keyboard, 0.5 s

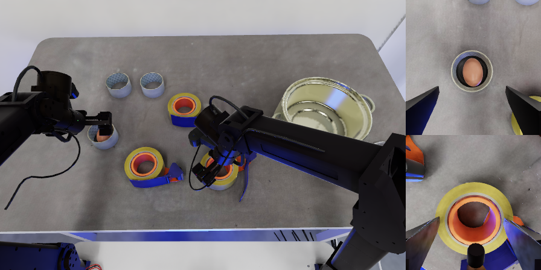R 41 627 270, -12 99 11, 72 1 69, 89. L -314 574 359, 0 91 40, 100 0 2, 89. Camera 687, 0 86 51, 100 0 0

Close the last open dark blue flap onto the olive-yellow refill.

R> d35 r19 s24 x74
